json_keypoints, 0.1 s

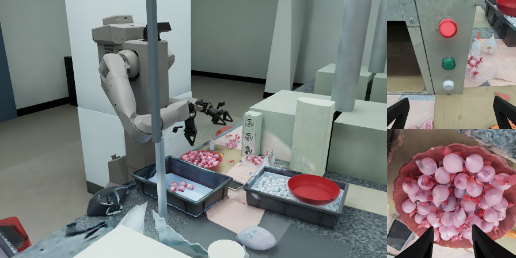R 320 60 152, 17 -3 -99, -44 89 -10, 41. L 375 391 197, 93 -2 -36, -2 -100 1, 89. Camera 1346 -1466 909, -52 78 -34, 83 55 0
{"right": {"points": [299.8, 63.4, 270.4, 333.1, 32.7, 155.2, 306.6, 87.1, 149.1]}, "left": {"points": [262.6, 393.7, 239.4, 373.7, 336.4, 197.4, 375.7, 445.7, 196.0]}}

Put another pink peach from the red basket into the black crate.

{"right": {"points": [268.9, 116.0, 263.6, 305.1, 84.8, 149.2, 276.0, 139.4, 142.1]}, "left": {"points": [262.6, 393.7, 239.4, 373.7, 336.3, 197.5, 375.8, 445.7, 196.0]}}
